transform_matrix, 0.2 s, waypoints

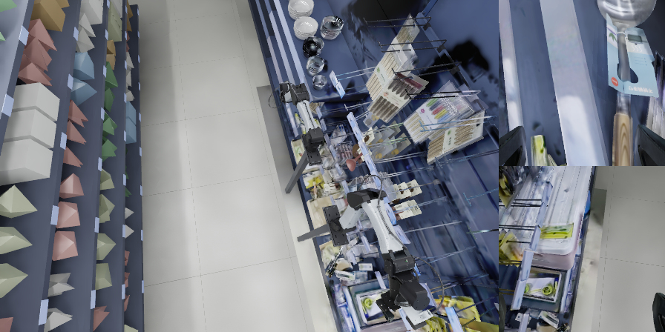R 29 -597 562, 12 -76 -64, -99 -16 0, 98. L 68 825 55, 56 62 -55, 79 -19 59, 74. Camera -482 -313 1570, 7 36 -93, 98 -18 0
right matrix: 0.104 -0.987 0.123 0.029 -0.629 -0.161 -0.761 -0.597 0.771 0.002 -0.637 0.562; gripper: 0.098
left matrix: -0.259 0.786 0.562 0.068 0.764 -0.189 0.617 0.825 0.591 0.589 -0.551 0.055; gripper: 0.074

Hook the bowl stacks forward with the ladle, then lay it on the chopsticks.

right matrix: 0.109 -0.984 0.138 0.029 -0.632 -0.176 -0.755 -0.597 0.767 -0.005 -0.641 0.562
left matrix: -0.283 0.799 0.531 0.048 0.739 -0.172 0.652 0.837 0.612 0.577 -0.542 0.077
